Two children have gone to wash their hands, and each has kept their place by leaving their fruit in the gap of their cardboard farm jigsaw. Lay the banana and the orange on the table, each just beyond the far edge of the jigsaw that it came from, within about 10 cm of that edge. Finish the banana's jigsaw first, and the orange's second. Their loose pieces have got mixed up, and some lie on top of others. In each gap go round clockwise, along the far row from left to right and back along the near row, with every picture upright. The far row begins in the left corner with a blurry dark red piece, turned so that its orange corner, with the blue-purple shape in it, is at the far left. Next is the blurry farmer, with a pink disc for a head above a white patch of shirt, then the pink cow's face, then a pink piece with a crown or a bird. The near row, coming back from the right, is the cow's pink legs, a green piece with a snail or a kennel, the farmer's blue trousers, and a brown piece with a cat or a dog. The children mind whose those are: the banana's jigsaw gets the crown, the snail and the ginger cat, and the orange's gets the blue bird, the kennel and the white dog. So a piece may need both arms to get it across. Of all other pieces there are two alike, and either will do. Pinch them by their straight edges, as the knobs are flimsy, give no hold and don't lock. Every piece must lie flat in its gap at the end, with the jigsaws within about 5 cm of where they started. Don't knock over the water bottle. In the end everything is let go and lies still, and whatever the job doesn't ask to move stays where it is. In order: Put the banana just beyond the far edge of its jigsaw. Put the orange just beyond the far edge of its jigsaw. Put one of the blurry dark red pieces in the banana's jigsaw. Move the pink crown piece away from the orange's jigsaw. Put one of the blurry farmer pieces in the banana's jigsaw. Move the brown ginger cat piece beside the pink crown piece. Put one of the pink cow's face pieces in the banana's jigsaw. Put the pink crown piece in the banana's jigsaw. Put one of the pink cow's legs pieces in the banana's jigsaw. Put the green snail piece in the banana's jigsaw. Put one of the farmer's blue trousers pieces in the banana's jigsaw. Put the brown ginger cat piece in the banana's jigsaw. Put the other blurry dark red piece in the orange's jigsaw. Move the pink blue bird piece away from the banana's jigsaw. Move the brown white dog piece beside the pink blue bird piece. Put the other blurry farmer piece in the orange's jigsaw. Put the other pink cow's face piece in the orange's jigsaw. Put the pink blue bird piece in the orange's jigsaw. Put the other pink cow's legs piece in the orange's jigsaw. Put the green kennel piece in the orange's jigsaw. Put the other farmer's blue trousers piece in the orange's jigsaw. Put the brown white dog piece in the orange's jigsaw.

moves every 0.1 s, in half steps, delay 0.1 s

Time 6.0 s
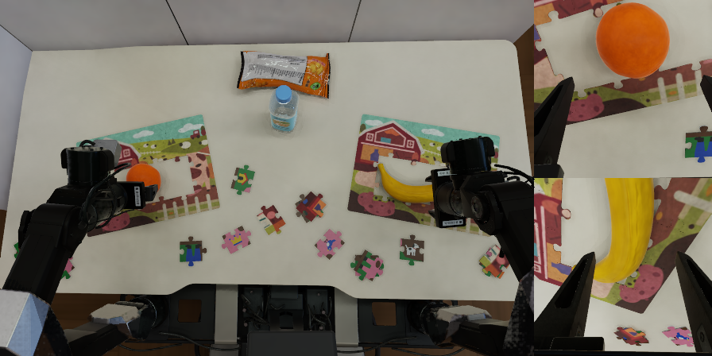C578 R577697281497598518509518402062 L425687285499593537600501500097

hold
hold
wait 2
R495518505500504500500 L499516506
R492536510498508502500 L501534514
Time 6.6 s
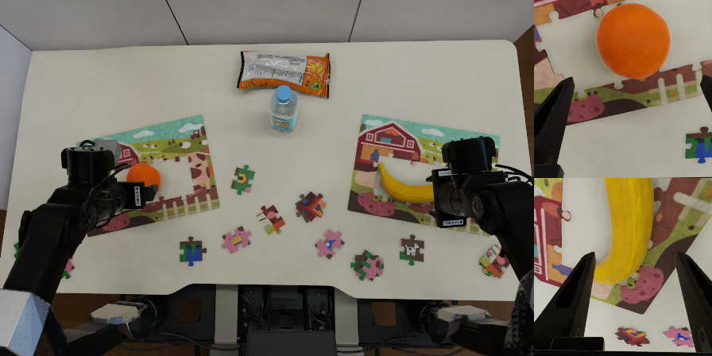C578 R578697282497598518508518402062 L425688286499593538600501500097

R491548508496506501500 L499550516
R493546505 L499552516
R492538503 L499544514
R494526501 L498534513
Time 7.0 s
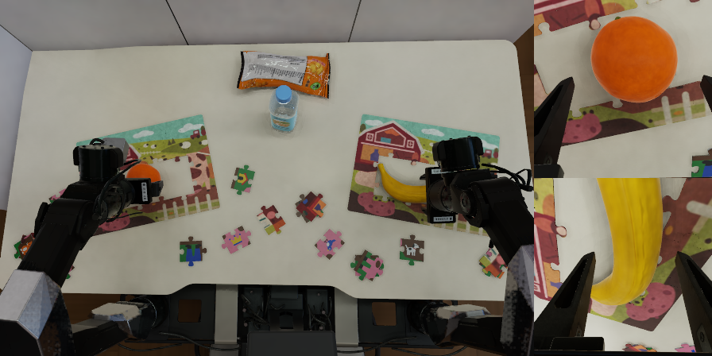C578 R577705284497598517504518402062 L425696289499593538600501500097

R496518501 L498528511
R498512500 L498524509
R498510500 L499520506
R498508500 L499516504
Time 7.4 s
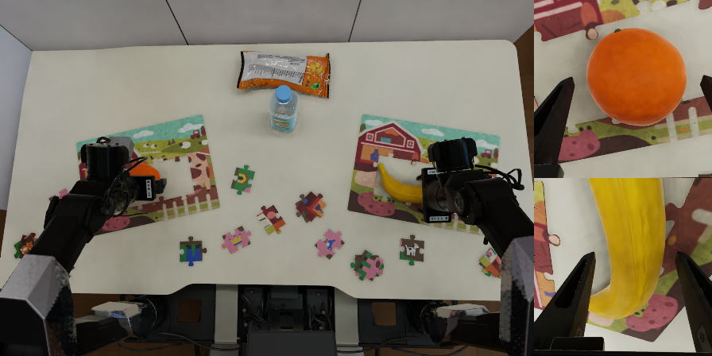C578 R576709284497598517504517402062 L425701291499593538600501500097

R498506500500500500462 L499514504
R498502500500500500462 L499514504
R498500498500500500475 L499516506
R498500498500500500488 L499512504
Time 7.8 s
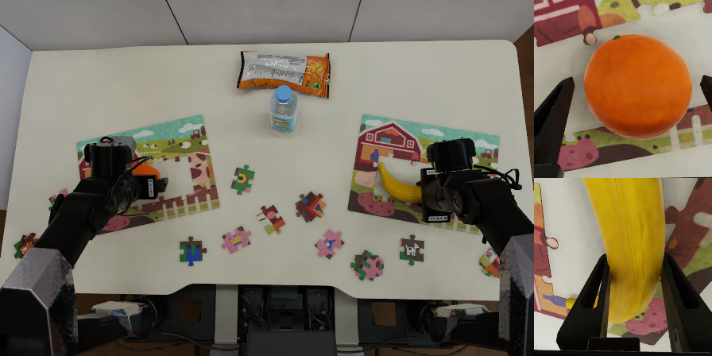C578 R576710284497598517504517402036 L425704292499593538600501500097

R498500500500500500488 L498508500498500500463
R498500500500500500489 L498502500498498500463
L498500500500498500476
L500500500500500500490
